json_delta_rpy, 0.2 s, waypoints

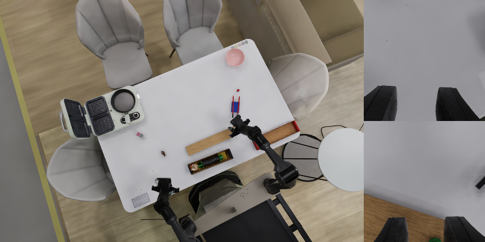R 427 -218 108, 40 16 -90, 31 -95 -4, 24. L 287 296 151, 33 -22 -92, -50 -86 2, 25. Camera 401 135 1497, 13 -5 -99, -42 -91 -1

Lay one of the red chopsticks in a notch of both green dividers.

{"right": {"position": {"x": 39.5, "y": -30.9, "z": 0.2}, "rotation": {"roll": -0.6, "pitch": 1.3, "yaw": -18.1}, "grip": 0.31}, "left": {"position": {"x": -1.9, "y": 45.3, "z": 8.9}, "rotation": {"roll": 1.3, "pitch": 0.7, "yaw": 14.6}, "grip": 0.31}}
